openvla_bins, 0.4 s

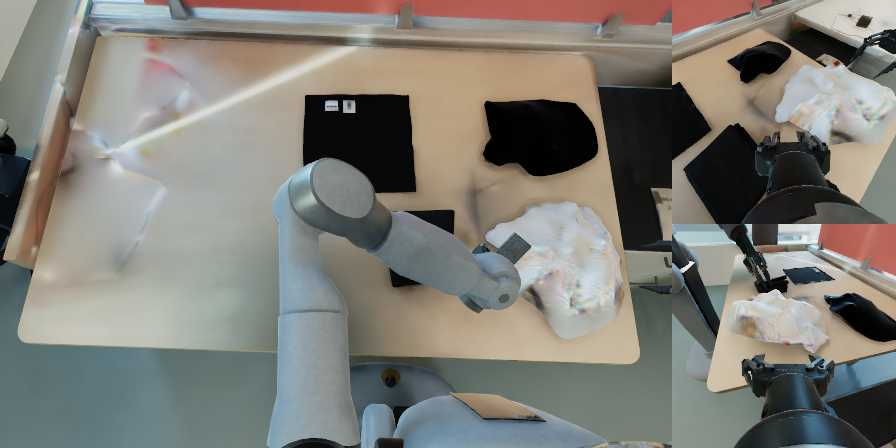R 728 101 1042, -69 4 72, 29 -90 33, 100. L 375 75 1036, 37 -8 93, 71 67 -23, 39. Camera 1092, 1 -33 -94

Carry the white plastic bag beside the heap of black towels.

136 113 87 129 128 128 255 119 113 89 128 128 128 255
